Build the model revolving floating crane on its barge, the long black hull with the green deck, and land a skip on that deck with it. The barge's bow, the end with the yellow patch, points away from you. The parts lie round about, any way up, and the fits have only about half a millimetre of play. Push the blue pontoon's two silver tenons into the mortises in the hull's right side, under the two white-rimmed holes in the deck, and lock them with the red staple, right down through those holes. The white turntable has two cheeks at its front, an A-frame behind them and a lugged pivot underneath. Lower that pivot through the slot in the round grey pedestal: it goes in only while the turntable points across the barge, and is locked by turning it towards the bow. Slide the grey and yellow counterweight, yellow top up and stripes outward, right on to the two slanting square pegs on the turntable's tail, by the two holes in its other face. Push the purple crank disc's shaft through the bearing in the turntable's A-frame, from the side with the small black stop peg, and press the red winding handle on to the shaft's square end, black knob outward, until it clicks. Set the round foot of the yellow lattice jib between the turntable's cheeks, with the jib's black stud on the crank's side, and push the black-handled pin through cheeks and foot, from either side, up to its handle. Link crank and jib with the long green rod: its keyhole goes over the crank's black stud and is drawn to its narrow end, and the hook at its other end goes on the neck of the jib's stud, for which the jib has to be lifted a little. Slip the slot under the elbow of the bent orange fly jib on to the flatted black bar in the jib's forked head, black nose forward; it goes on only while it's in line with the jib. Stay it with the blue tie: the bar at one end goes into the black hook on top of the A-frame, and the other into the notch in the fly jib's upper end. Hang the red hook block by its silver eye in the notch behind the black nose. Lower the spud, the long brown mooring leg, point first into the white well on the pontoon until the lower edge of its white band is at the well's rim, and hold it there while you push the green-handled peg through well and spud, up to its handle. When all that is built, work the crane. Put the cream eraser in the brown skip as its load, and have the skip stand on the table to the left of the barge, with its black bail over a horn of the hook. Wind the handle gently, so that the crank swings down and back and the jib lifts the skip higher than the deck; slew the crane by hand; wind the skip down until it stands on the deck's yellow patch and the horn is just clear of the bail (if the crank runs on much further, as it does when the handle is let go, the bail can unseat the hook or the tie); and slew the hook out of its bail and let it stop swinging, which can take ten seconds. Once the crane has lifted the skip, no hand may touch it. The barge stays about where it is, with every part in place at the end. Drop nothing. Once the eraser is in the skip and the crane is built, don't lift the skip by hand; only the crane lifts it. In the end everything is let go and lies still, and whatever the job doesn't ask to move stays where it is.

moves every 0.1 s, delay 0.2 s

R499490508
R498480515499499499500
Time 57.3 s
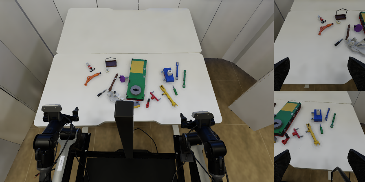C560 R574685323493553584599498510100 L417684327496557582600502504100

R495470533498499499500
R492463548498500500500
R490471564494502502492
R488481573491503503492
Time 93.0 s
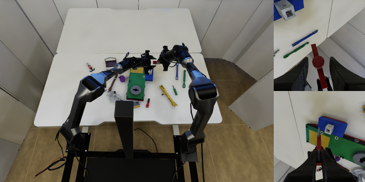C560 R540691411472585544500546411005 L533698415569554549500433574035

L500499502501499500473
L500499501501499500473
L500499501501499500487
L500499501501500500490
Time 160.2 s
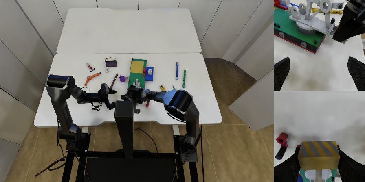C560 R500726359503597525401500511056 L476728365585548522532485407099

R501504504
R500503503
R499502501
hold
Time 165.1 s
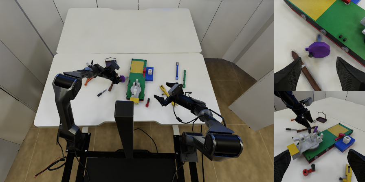C560 R538692361431535564568499574099 L474726404548581535559500419059

hold
hold
hold
hold
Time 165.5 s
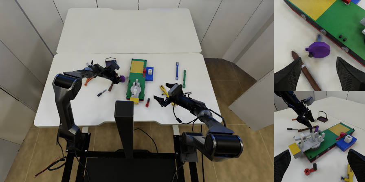C560 R538692360431536563567500574099 L474726404548581535559500419059

hold
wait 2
L504507503
L508512506
L508513506
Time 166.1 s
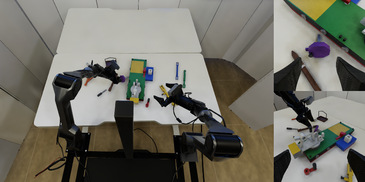C560 R538692360431536563568500574099 L474727405548581535559500419059

L507512506
L504510507
L504508507
L503507506
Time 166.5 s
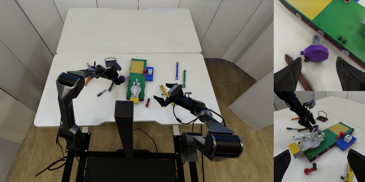C560 R538692360431536563568500574099 L477731405549581533558498419059

L502506506
L502506506
L502506506
L502505505
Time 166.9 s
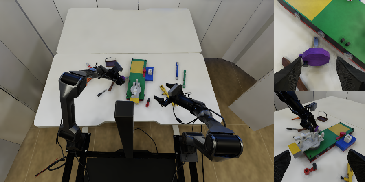C560 R538692360431536563568500574099 L479734406549581533558498419059

L501503504
L500501503
L498500503501499500479
L498500503501499500479
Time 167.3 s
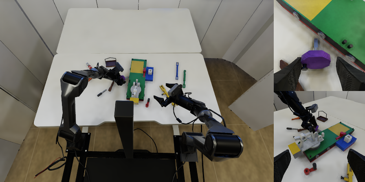C560 R538692360431536563568500574099 L480735407549581533558498419059

L498500503501499500489
L498500502500499501490
L498500502500499501490
L498500501
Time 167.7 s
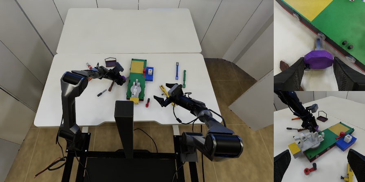C560 R538692360431536563568500574099 L480735407549581533558499419048

hold
hold
hold
hold
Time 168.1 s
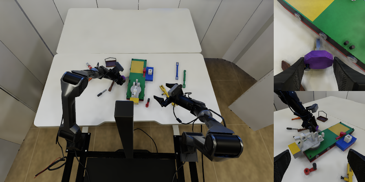C560 R538692360431536563568500574099 L480735408548581534559499419048

R504498509503502498500 L500490499
R507497519505505495500 L500479499
R512497532509507489500 L488475504504499505490
R515498543510509485500 L478473510508497510490
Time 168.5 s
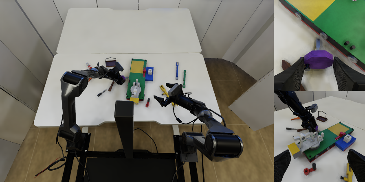C560 R538692361432536564568499573099 L479735408547581534559499420048

R518499554511511479500 L465477520516495515490
R519500561511512474500 L455481529522493519490
R517500562508513470500 L455477533528495518490
R513501559504513468500 L460472534532497514490
